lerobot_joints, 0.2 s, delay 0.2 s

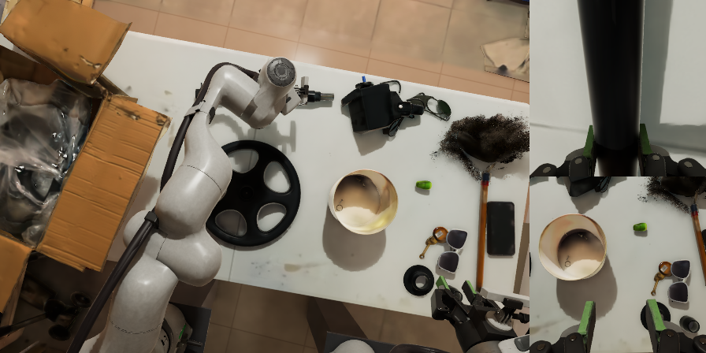R joints -50 -71 25 -156 45 111 -43, 355 -353 417, 51 1 -86, 2 -100 0, 50. L joints -7 68 -14 -52 25 120 57, 777 129 18, 8 12 -99, -98 -17 -10, 38. Camera 468 72 1194, 4 1 -100, 19 -98 0
{"right_j1.pos": -49.8, "right_j2.pos": -70.6, "right_j3.pos": 25.2, "right_j4.pos": -156.5, "right_j5.pos": 44.6, "right_j6.pos": 111.0, "right_j7.pos": -42.7, "right_grip.pos": 55, "left_j1.pos": -7.5, "left_j2.pos": 67.9, "left_j3.pos": -14.4, "left_j4.pos": -52.2, "left_j5.pos": 24.8, "left_j6.pos": 120.3, "left_j7.pos": 56.6, "left_grip.pos": 41}

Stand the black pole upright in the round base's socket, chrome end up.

{"right_j1.pos": -49.8, "right_j2.pos": -70.6, "right_j3.pos": 25.2, "right_j4.pos": -156.5, "right_j5.pos": 44.6, "right_j6.pos": 111.0, "right_j7.pos": -42.7, "right_grip.pos": 55, "left_j1.pos": -7.3, "left_j2.pos": 66.8, "left_j3.pos": -14.6, "left_j4.pos": -52.9, "left_j5.pos": 24.7, "left_j6.pos": 119.8, "left_j7.pos": 56.6, "left_grip.pos": 0}
